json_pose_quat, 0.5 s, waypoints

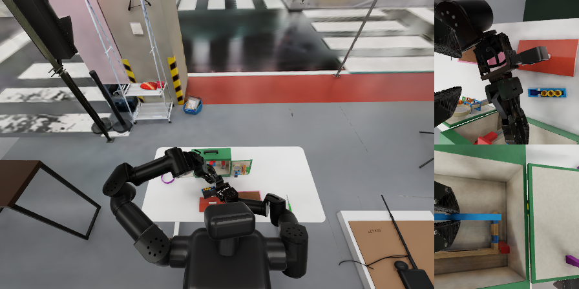R 583 110 122, 88 47 -8, 8 2 100, 10. L 413 62 286, 9 -50 -86, 99 17 0, 43. Camera -114 14 1263, 62 3 -79, 2 -100 -2
{"right": {"position": [0.583, 0.110, 0.122], "rotation": [0.341, 0.386, 0.626, 0.586], "gripper": 0.010}, "left": {"position": [0.413, 0.062, 0.286], "rotation": [0.200, 0.623, 0.738, -0.167], "gripper": 0.043}}

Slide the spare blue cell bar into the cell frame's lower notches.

{"right": {"position": [0.587, 0.112, 0.126], "rotation": [0.340, 0.386, 0.626, 0.586], "gripper": 0.000}}
